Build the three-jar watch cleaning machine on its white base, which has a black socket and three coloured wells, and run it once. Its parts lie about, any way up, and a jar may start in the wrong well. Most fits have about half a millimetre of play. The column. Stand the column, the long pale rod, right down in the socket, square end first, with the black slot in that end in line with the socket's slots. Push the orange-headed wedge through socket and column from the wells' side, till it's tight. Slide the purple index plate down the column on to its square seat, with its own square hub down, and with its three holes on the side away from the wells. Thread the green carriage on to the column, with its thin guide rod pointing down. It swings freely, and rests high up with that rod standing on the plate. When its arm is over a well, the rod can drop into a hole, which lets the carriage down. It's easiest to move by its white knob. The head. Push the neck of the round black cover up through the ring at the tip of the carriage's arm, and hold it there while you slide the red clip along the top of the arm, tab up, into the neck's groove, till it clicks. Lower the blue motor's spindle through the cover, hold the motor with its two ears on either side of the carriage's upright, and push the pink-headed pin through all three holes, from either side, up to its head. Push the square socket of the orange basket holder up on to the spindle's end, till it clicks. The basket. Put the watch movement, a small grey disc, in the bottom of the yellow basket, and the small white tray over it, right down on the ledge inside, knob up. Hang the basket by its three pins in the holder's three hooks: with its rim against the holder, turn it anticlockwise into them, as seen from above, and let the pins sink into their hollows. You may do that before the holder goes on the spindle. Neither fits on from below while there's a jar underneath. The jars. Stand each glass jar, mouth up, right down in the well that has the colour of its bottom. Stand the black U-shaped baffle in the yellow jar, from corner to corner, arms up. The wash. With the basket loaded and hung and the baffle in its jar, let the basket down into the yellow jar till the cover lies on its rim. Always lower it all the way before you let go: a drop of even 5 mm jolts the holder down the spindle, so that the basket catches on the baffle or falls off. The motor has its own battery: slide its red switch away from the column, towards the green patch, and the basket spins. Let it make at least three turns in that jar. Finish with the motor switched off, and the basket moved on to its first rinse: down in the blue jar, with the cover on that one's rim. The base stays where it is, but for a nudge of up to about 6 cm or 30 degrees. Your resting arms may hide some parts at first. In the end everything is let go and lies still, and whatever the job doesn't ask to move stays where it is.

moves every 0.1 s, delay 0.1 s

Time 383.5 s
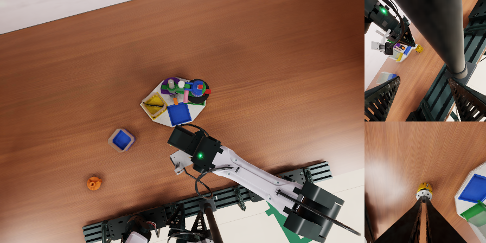C588 R513711234497600499450500586007 L507702188521544587567559454094

R501500502
R501500502
R501500502
R501500502
R501500502
R501500502
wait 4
R501503501
R501506501500500501500
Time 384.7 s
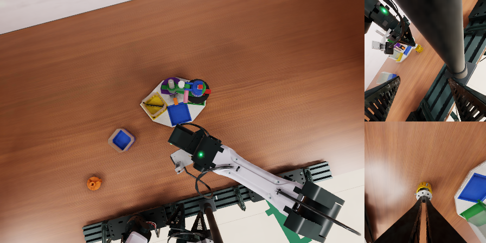C588 R513712235497600499449500586007 L507702188521544587567559454094

R502508501499500501500
R503508500498500502500
R502505499
R501502499
hold
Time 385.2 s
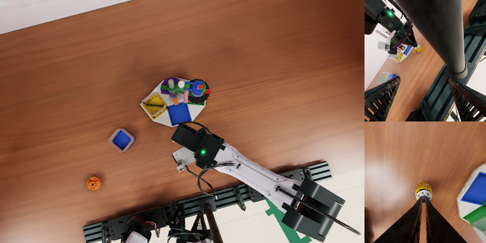C588 R514714235495600498450499587007 L507702188521544587567559454094

hold
hold
R499501500
R499503500
R500505500
R501506499
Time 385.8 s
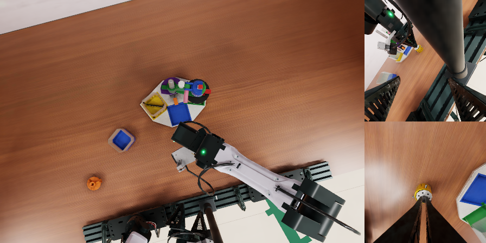C588 R514715235494600498450499586007 L507702188521544587567559454094

R502507499
R503509499
R503509498
R503509498
R503509498
R503509498
R503509498
R503509498
R503509498
R503509498
R503509498
R503509498
R503509498
R503509498
R503509498
R497493502501501501500
R490476505503501505500
R490472505503500505500
R488468506504500506500
